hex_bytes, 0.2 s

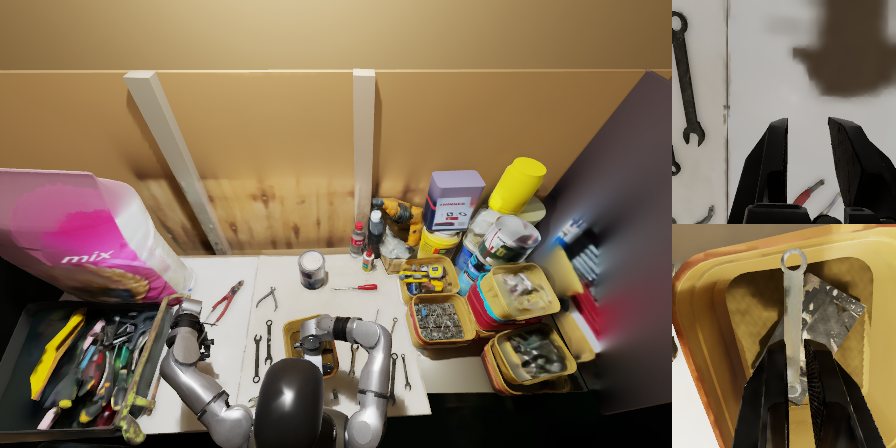R -45 948 263, 2 99 -11, -100 1 -10, 8. L -389 920 268, 3 98 -18, -99 1 -15, 21. Camera 1051, 2 75 66, 100 -2 0

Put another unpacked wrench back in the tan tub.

76794D8638167FC78FFFF800800800800800800BFA
